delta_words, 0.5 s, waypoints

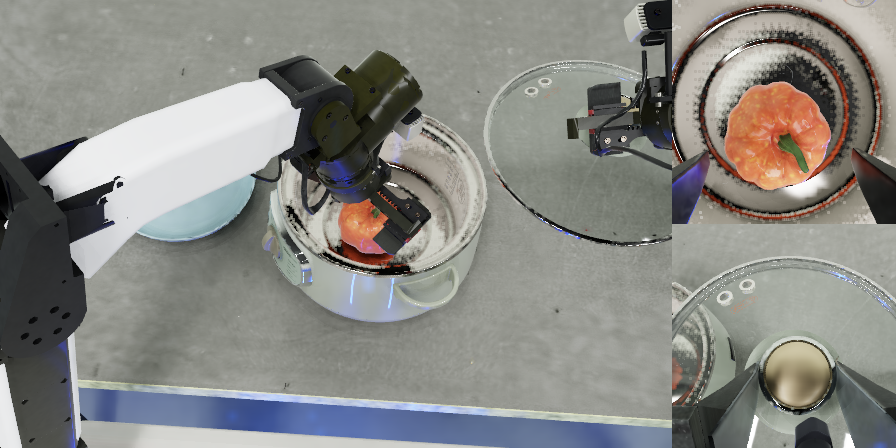R 274 486 428, -8 76 65, 99 -1 14, 45. L 39 633 421, 22 95 22, 67 1 -74, 88. Camera 753, 1 85 53, 100 -1 0

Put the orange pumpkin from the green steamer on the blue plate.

R right 1 up 1 tipaway 0 close 21 L right 8 down 33 away 11 tipaway 1 tipright 1 close 33
